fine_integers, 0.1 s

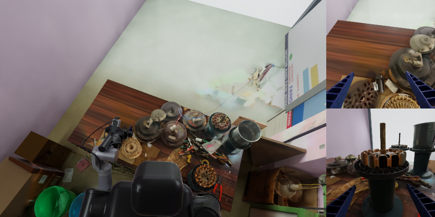R 59 -290 151, 100 3 6, 3 -100 -1, 102. L 439 220 210, 80 -11 -59, -15 -99 -1, 103. Camera 58 -32 1267, 44 0 -90, 3 -100 2
5871,-29016,15076,-21356,-211,-22656,10241,43873,22014,21000,27437,-2170,13966,10340

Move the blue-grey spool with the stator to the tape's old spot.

5407,-29163,15922,-21447,-295,-22613,10318,43873,22014,20999,27437,-2170,13966,10340
